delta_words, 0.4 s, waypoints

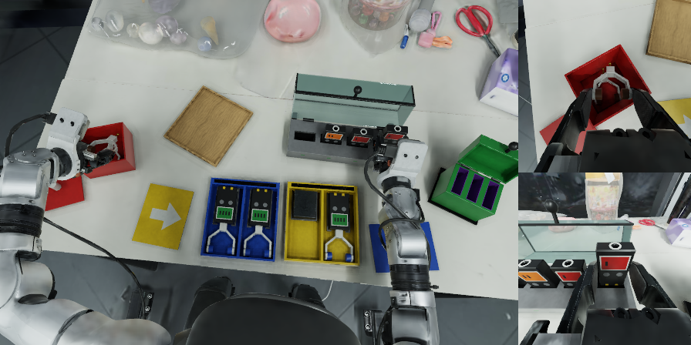R 266 614 302, 14 21 97, 99 0 -14, 40. L -323 624 277, 17 80 57, 95 2 -31, 53. Camera 692, 0 94 35, 100 0 0

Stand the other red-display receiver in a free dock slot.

R left 3 down 17 near 1 tipnear 1 close 11 L right 0 close 11
